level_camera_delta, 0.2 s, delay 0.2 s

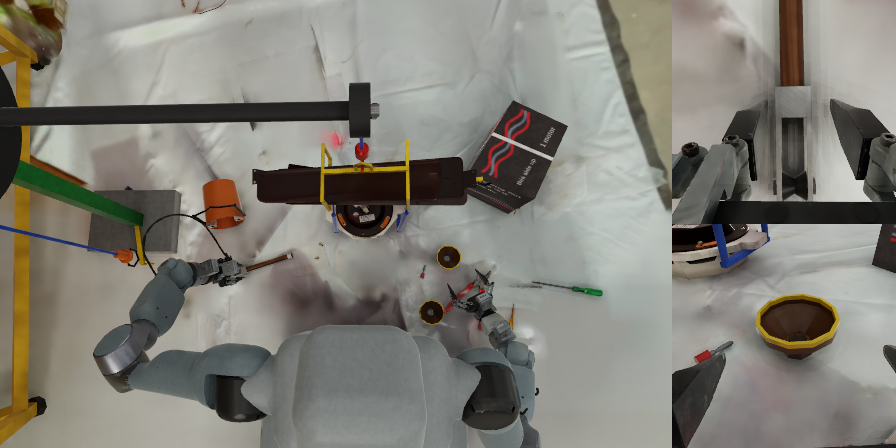R 310 1519 114, -41 38 83, 90 -1 44, 101. L -428 1566 139, 42 90 12, 29 -1 -96, 41. Camera 1591, -6 98 19, 100 6 0

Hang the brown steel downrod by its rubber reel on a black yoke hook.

R500500500500500500500 L502510504503499494501
